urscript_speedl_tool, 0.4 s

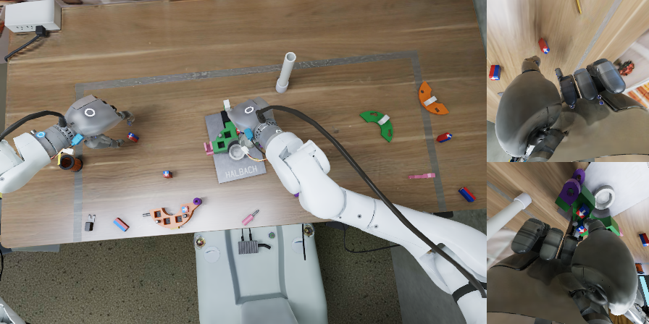R -11 781 206, -1 100 1, 21 1 -98, 13, tips -50 -150 232, -51 -171 232, -27 -142 136, -6 -143 132, 16 -145 128. L -316 792 207, 2 100 5, 37 -5 93, 40, tips -50 144 227, -50 194 228, -21 153 128, -1 156 123, 20 157 118. Camera 888, 0 99 16, 100 0 0

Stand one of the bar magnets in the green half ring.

speedl(in_tool([-0.001, 0.002, 0.001, -0.01, 0.01, 0.00]), a=5) # right
rq_move(188) # right
set_thumb([-0.006, 0.012, 0.005]) # right
set_index([-0.002, -0.005, 0.002]) # right
set_middle([0.000, 0.000, 0.000]) # right
set_ring([0.000, 0.000, 0.000]) # right
set_little([0.000, 0.000, 0.000]) # right
speedl(in_tool([0.000, 0.000, 0.000, 0.00, 0.00, 0.00]), a=5) # left
rq_move(150) # left
set_thumb([0.000, 0.000, 0.000]) # left
set_index([0.000, 0.000, 0.000]) # left
set_middle([0.000, 0.000, 0.000]) # left
set_ring([0.000, 0.000, 0.000]) # left
set_little([0.000, 0.000, 0.000]) # left
